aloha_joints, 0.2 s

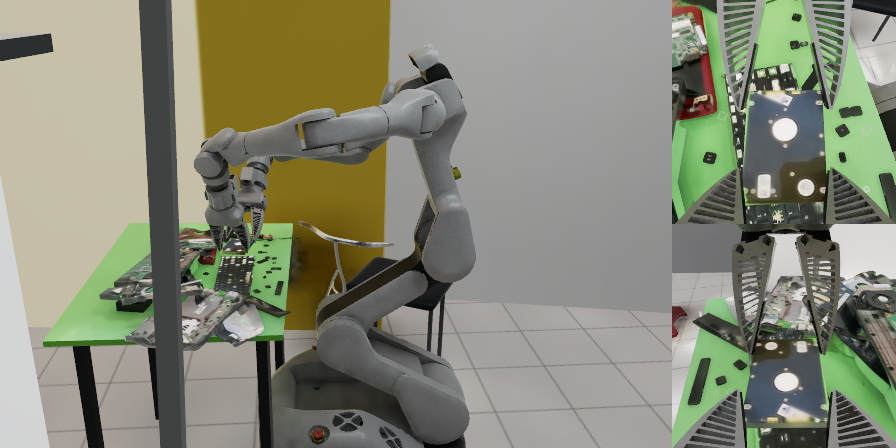R joints -48 -42 -26 -101 16 -30 64, 371 -10 108, 14 81 -57, 99 -17 -1, 72. L joints -21 45 105 -88 -36 22 -61, 386 70 108, -7 -41 -91, -98 17 0, 69. Base. Camera 149 1843 822, -3 -94 -34, -100 3 0
[-0.368, 0.778, 1.834, -1.538, -0.630, 0.386, -1.064, 0.57, -0.841, -0.727, -0.458, -1.768, 0.274, -0.528, 1.119, 0.60, 0.000, 0.000, 0.000]

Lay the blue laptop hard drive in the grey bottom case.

[-0.368, 0.778, 1.834, -1.539, -0.630, 0.386, -1.066, 0.51, -0.840, -0.727, -0.458, -1.766, 0.274, -0.528, 1.118, 0.77, 0.000, 0.000, 0.000]
